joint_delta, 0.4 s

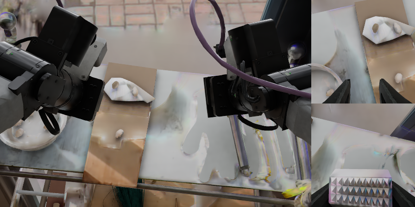R joints 17 102 83 -37 6 8, 445 -193 79, 57 6 -82, 12 -99 1, 60. L joints -31 112 102 -49 -4 -9, 429 64 95, 47 -21 -86, -37 -93 2, 31. Camera -6 2 714, 56 -8 -82, -5 -100 6

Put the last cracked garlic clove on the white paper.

R467562480545422390480 L423577520493500502501
